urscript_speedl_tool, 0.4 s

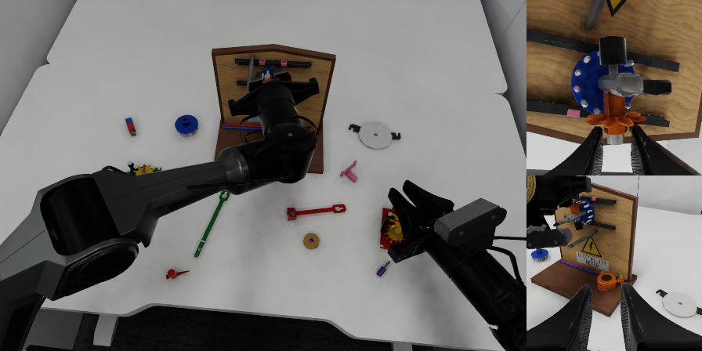R 203 483 249, -43 17 89, 90 0 44, 18. L 7 481 476, -13 31 94, -97 16 -19, 18. Camera 702, 0 87 50, 100 0 0

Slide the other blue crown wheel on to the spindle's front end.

speedl(in_tool([0.000, 0.000, 0.000, 0.00, 0.00, 0.00]), a=5) # right
rq_move(206) # right
speedl(in_tool([0.018, 0.025, -0.140, -0.01, 0.20, -0.17]), a=5) # left
rq_move(211) # left
